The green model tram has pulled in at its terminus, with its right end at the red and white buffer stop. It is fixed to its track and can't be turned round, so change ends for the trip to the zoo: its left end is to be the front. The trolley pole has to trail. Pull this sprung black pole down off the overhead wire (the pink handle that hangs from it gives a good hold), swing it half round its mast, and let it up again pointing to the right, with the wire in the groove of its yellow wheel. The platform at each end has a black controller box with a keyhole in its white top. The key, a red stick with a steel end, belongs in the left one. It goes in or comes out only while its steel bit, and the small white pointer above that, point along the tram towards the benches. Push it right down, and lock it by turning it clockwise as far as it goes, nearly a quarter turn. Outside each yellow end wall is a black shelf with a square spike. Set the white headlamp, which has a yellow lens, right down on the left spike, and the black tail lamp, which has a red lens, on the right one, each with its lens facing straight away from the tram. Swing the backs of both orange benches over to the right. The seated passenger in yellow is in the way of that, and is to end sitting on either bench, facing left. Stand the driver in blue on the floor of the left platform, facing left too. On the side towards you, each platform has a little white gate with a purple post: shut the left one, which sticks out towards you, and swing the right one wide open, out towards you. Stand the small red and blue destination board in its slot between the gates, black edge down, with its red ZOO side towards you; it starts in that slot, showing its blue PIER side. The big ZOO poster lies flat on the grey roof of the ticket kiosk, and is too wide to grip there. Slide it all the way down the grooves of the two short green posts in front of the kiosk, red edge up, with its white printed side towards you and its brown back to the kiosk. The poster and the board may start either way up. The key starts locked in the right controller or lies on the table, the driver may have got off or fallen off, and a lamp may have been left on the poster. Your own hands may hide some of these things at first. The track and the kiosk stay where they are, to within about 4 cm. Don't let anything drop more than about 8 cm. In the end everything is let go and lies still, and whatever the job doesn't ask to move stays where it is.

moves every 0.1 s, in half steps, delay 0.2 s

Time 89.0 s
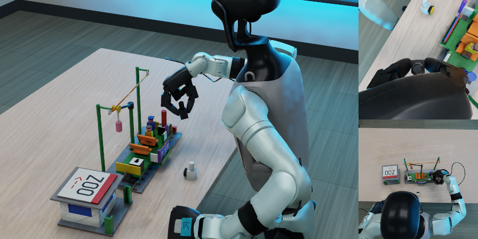C529 R504679585522590462403517485021e562651591 L517694485539557572412502547028e552643446

R484498542505526505490
R480500541507526505490
R476504536507526507490
R475508534506526509490
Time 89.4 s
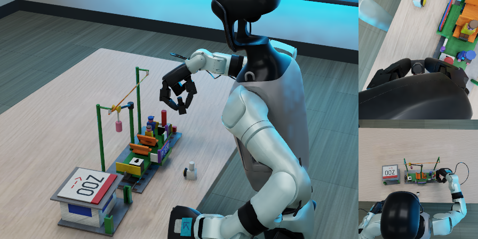C529 R503679591517590460402518499021e561651591 L517694485539557572412502547028e552643446

R476514528506524509490
R474514527508522510490
R471514523508522510490
R471516521508520510490
